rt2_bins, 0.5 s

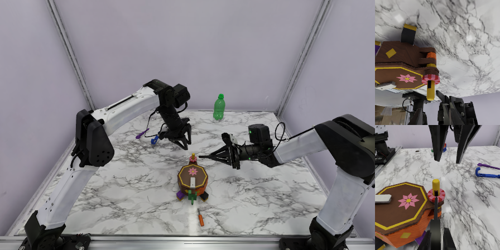R 289 -111 113, 5 96 -26, 100 -5 -1, 9. L 314 -1 155, -19 -45 -87, 91 -42 1, 31. Camera -174 1 659, 77 -1 -64, 0 -100 1

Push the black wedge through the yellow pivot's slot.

0 128 128 127 128 129 128 255 126 127 128 127 128 129 171
